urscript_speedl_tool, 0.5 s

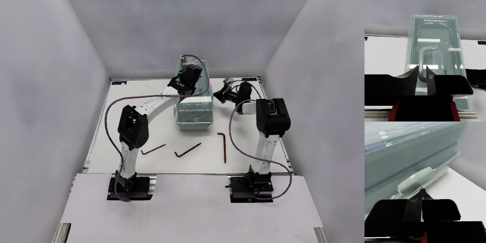R 186 747 635, -79 15 59, 60 1 80, 0. L 13 628 619, -3 44 90, 100 -2 4, 21. Camera 854, -2 86 51, 100 2 0

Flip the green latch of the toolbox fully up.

speedl(in_tool([-0.008, 0.035, -0.047, 0.00, -0.01, -0.01]), a=5) # right
rq_move(255) # right
speedl(in_tool([0.000, -0.002, 0.000, 0.00, 0.00, 0.00]), a=5) # left
rq_move(189) # left
